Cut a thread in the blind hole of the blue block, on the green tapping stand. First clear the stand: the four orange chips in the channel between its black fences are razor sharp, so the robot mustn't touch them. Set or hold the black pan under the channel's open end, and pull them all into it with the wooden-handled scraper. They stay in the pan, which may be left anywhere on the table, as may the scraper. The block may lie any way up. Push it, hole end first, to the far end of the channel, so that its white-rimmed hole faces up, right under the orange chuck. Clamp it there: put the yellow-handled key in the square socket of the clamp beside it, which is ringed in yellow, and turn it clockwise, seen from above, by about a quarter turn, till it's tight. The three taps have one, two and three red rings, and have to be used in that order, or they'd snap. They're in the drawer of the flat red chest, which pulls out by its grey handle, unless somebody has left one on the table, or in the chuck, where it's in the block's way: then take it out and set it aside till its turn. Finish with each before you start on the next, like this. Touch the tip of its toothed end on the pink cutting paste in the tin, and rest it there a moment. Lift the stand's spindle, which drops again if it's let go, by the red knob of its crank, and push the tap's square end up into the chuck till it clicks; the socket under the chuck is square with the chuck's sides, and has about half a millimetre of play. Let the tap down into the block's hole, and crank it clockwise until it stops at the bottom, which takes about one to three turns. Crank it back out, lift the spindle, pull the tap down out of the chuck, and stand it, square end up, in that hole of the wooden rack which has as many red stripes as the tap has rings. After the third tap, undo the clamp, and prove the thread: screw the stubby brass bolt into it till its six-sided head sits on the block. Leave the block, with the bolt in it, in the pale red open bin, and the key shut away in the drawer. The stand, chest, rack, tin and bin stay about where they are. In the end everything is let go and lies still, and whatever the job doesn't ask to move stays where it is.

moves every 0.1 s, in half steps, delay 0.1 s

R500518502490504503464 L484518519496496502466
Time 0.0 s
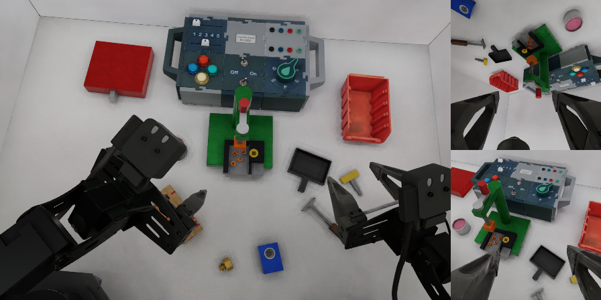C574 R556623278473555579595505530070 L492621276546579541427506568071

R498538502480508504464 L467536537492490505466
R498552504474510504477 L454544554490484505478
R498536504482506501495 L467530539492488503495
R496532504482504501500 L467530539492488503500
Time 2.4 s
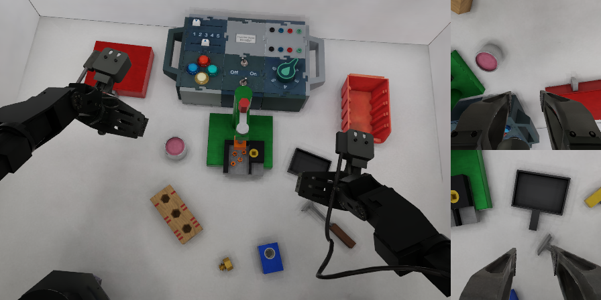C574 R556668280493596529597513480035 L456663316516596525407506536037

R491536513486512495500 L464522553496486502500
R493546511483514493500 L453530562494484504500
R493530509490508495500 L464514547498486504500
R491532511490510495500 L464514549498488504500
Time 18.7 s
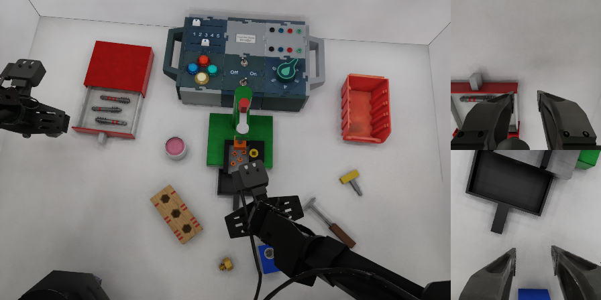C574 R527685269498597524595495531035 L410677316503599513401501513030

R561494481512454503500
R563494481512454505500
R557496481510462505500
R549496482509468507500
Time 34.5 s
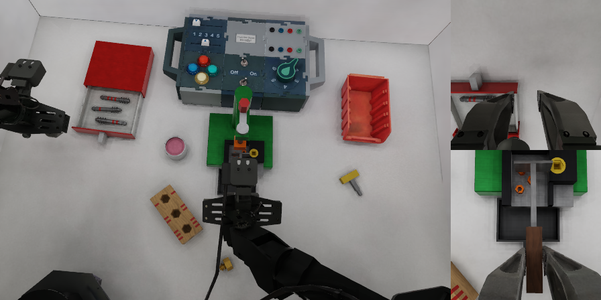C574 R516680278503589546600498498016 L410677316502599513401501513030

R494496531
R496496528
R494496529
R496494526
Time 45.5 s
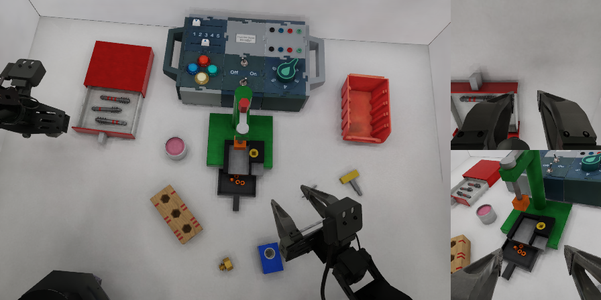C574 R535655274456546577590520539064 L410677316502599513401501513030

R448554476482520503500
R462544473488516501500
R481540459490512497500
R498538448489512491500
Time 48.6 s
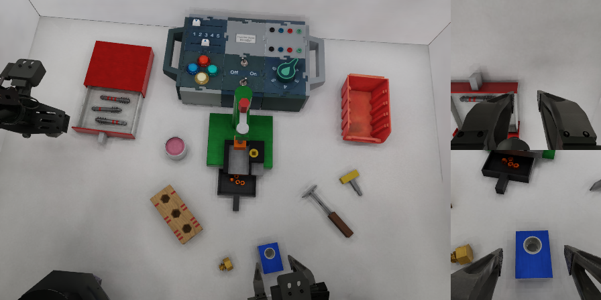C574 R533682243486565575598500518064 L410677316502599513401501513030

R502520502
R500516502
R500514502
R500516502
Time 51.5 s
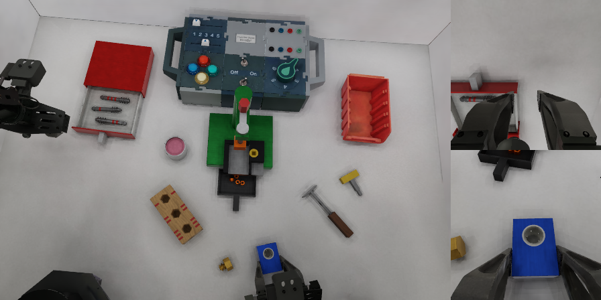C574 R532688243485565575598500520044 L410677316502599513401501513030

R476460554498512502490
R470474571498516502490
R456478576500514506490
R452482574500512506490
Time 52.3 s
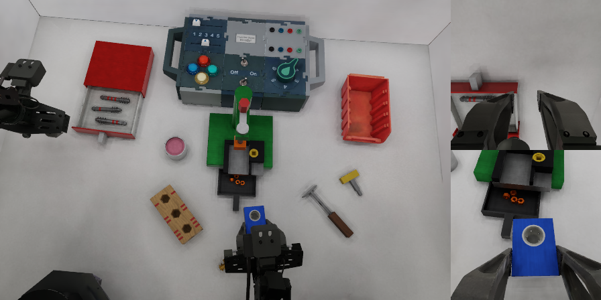C574 R523681264496565576600498507044 L410677316502599513401501513030

R467490585502512506490
R471492583502510506490
R477492558500506504490
R476492550500506504490
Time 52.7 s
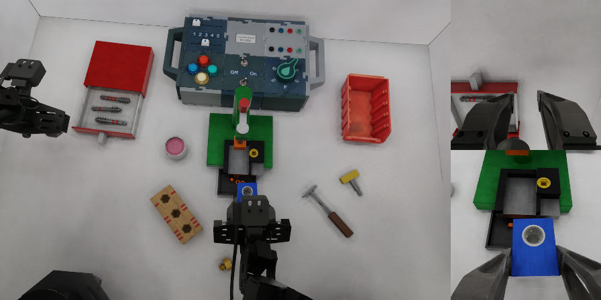C574 R520680277500565576600498501044 L410677316502599513401501513030

R476490548502504504490
R478488546502504504490
R482490544502504504490
R481488538502504504490
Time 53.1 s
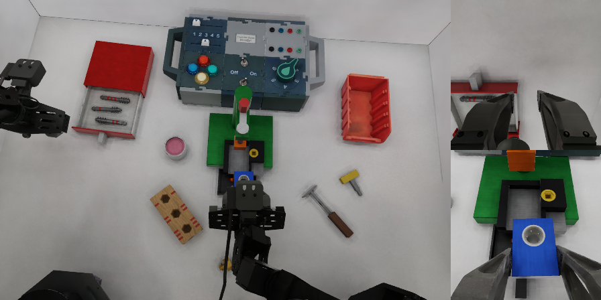C574 R518681283502566575600498498044 L410677316502599513401501513030

R481488534502502504490
R483486532504502504490
R482488530502502504490
R484488529
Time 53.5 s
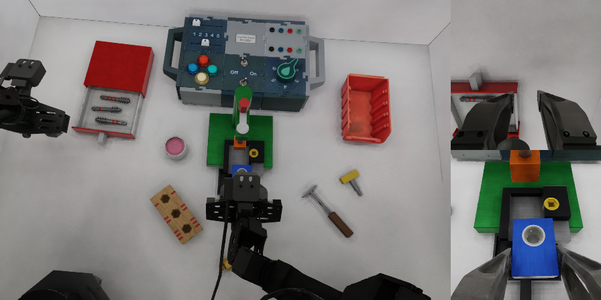C574 R517681286504566575600498497044 L410677316502599513401501513030

R484488529502502504490
R486486523504502506490
R487488517504502506490
R489488513
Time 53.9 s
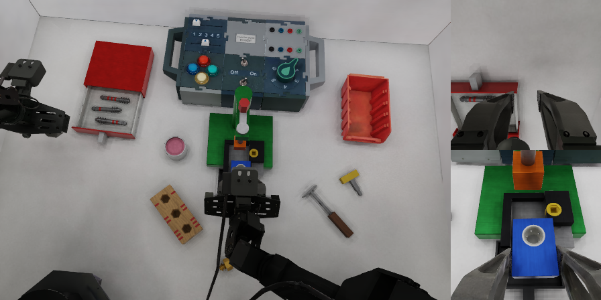C574 R517681289504566575600498496044 L410677316502599513401501513030

R489486515
R489488513
R489486515
R491490511
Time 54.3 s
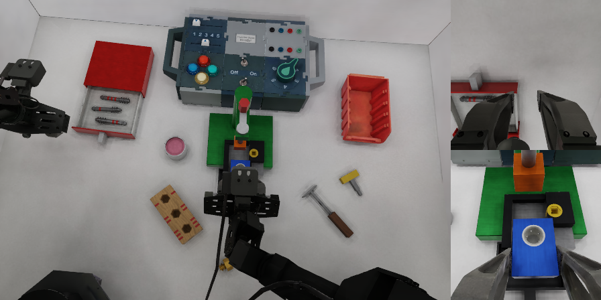C574 R516680289504565576600499495044 L410677316502599513401501513030

R493492509
R495492506
R496494502
R498496500
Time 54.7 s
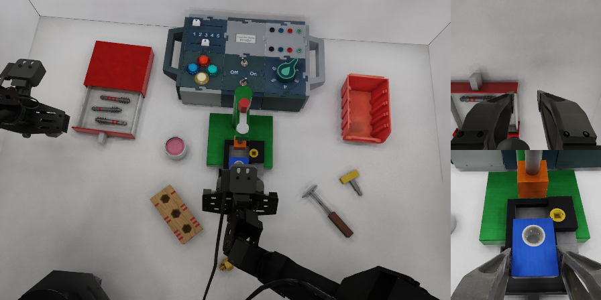C574 R515680290504564576600500495044 L410677316502599513401501513030

R498496500
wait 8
R502504500498498498490
R502508502
R502512504
R504518506
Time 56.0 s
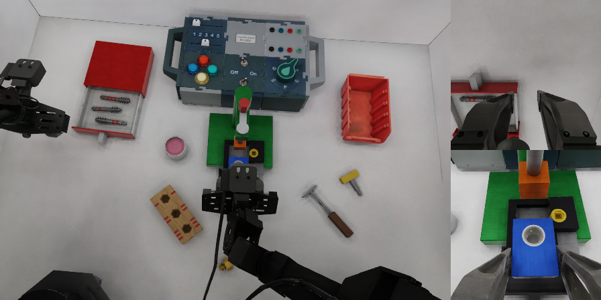C574 R515679291503565576600500496044 L410677316502599513401501513030

R502524506
R504528506
R505522518
R506518526
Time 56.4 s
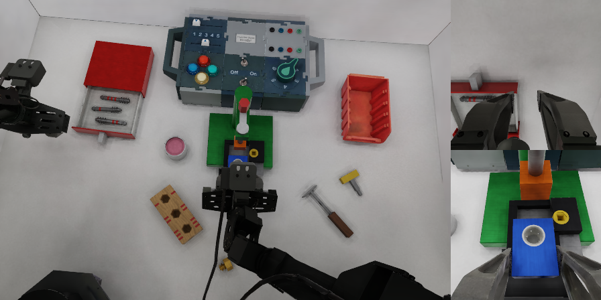C574 R515681292502564577600501496044 L410677316502599513401501513030

R509518531
R508518519
R509518513
R507518511
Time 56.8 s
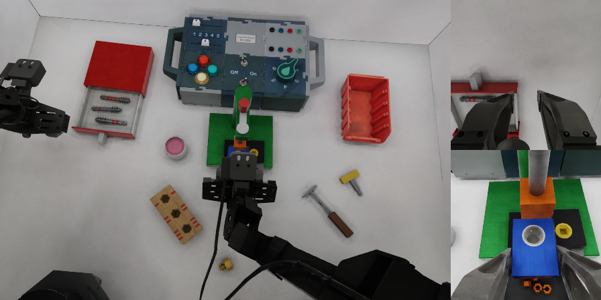C574 R515681297502564577600502496044 L410677316502599513401501513030

R507518513
R507518515
R509518515
R507518515
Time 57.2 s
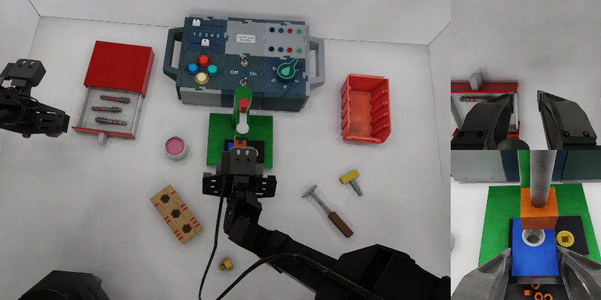C574 R515681300502564577600501496044 L410677316502599513401501513030

R509518509
R506518502
R506518502
R508518501
R506518500
R508518501
R508518501
R506518502
R508518501
R505502494490500497490
R507486483484500495490
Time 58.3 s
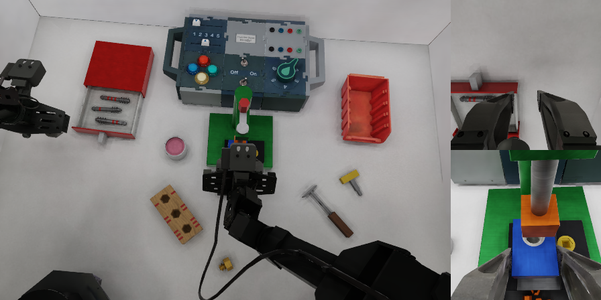C574 R515681301502564577600501496044 L410677316502599513401501513030

R506488469486502499490
R501492466492504503490
R499502462
R497506468
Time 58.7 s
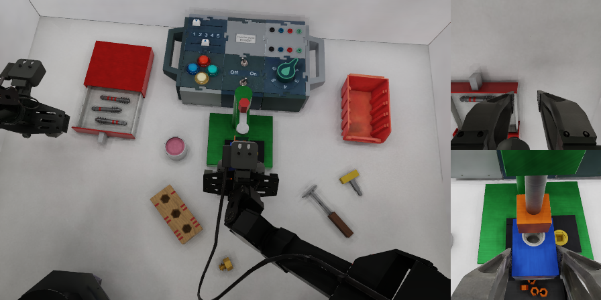C574 R516679298504569572600500494044 L410677316502599513401501513030

R500506474
R504504476
R504506474
R502504474
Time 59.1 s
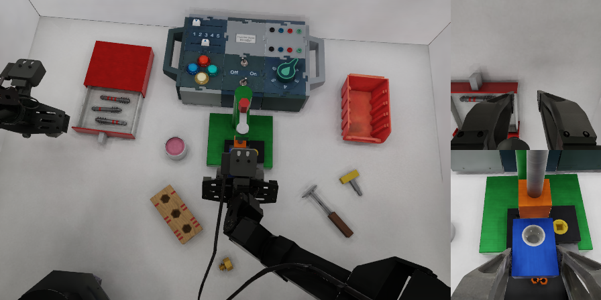C574 R515679294504569572600500495044 L410677316502599513401501513030

R500504472
R502504476
R504504480
R505504486
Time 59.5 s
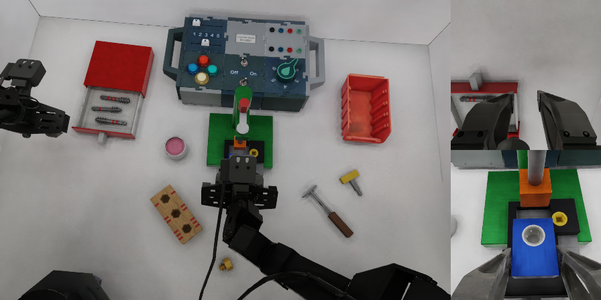C574 R515679292504569572600500495044 L410677316502599513401501513030

R503506490
R503504492
R501504490
R501504492
R502504494
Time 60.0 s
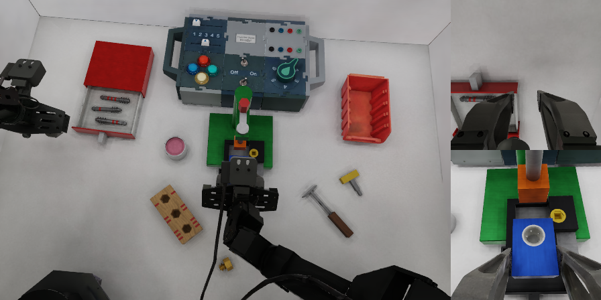C574 R515679291504569572600500495044 L410677316502599513401501513030

hold
hold
hold
R502504502506500500490
R504506506514500499490
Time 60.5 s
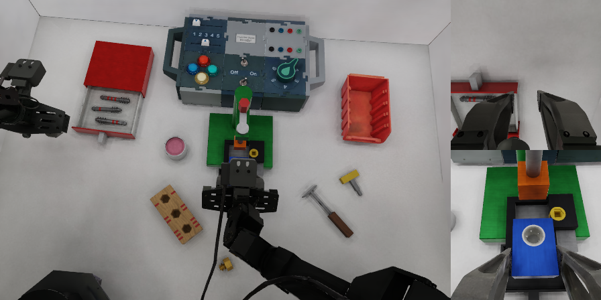C574 R515679290504569572600500495044 L410677316502599513401501513030

R502512506512500497490
R504522504505498494490
R504526504
R504526506
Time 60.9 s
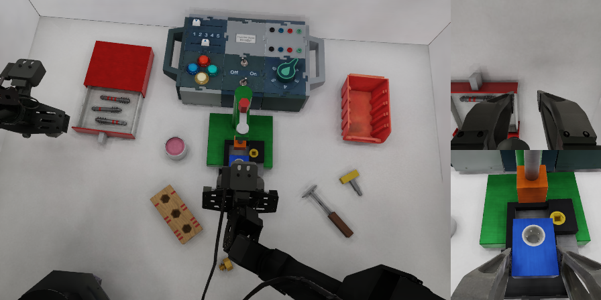C574 R515680291504565576600500495044 L410677316502599513401501513030

R502520520
R503514532
R503508540
R505508532
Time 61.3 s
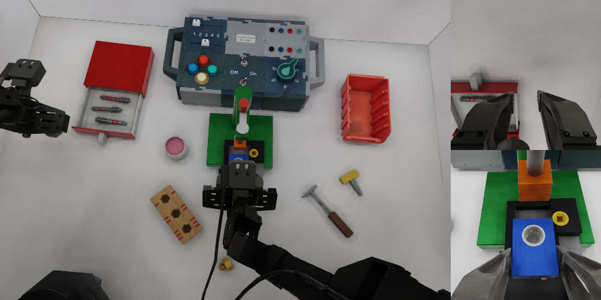C574 R515682293504565576600499496044 L410677316502599513401501513030

R502508526
R502510524
R500508526
R502506526
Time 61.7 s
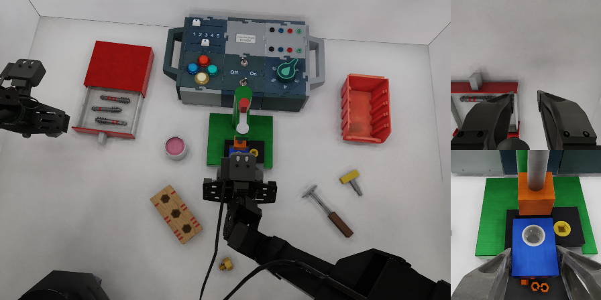C574 R515682297504565576600499496044 L410677316502599513401501513030

R502506526
R502506526
R502508520
R501508516
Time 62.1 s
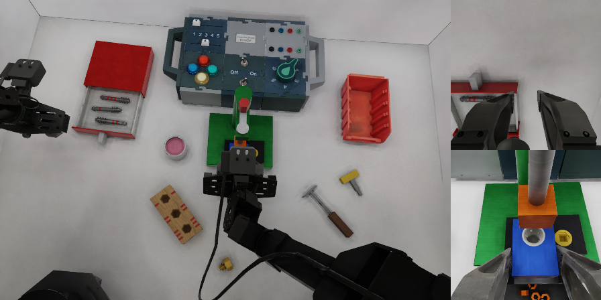C574 R516682299504565576600499495044 L410677316502599513401501513030

R501506512
R503506510
R501504510
R501506510
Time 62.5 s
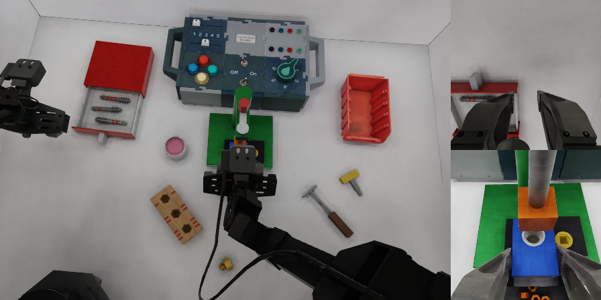C574 R516682300504565576600499496044 L410677316502599513401501513030

R501504508
R500502504
hold
hold
